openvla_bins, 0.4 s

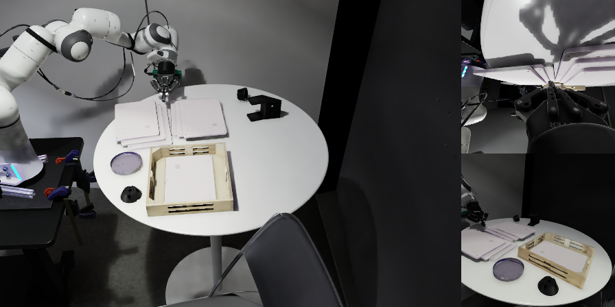R -288 -236 1740, -3 96 -29, 100 2 -2, 2. Camera 1006, 0 -76 -65

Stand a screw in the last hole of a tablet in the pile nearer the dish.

128 138 136 128 128 128 4
